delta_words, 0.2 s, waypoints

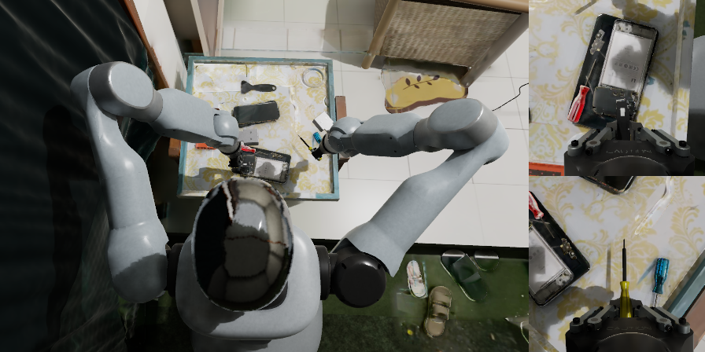R 184 1221 467, -15 97 19, 79 0 62, 14. L -76 1213 425, 12 99 1, 6 1 -100, 18. Camera 1278, 1 95 30, 100 -1 0

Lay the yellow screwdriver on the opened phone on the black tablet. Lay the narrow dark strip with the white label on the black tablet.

R right 1 near 1 tipaway 0 close 14 L right 36 down 1 near 7 cw 6 close 18
